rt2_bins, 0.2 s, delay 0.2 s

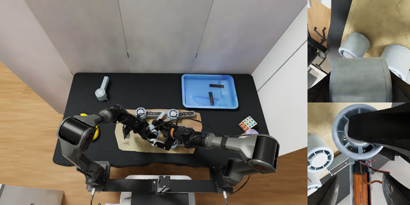R 211 7 155, 50 48 -71, 9 79 60, 52. L 185 45 112, -17 -72 -68, 82 28 -50, 56. Camera -110 30 1013, 46 1 -89, 2 -100 0

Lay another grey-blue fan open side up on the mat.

0 130 130 125 128 128 128 122 128 128 128 128 128 128 216
